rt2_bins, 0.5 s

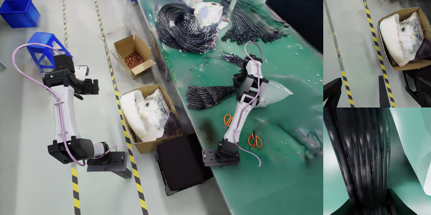R 448 -501 35, -1 -3 -100, -98 -19 1, 28. L 269 358 308, 44 1 -90, 3 -100 0, 90. Camera -195 13 990, 47 -1 -88, -2 -100 0

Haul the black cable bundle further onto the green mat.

0 130 127 126 128 128 130 255 128 128 128 128 128 128 0
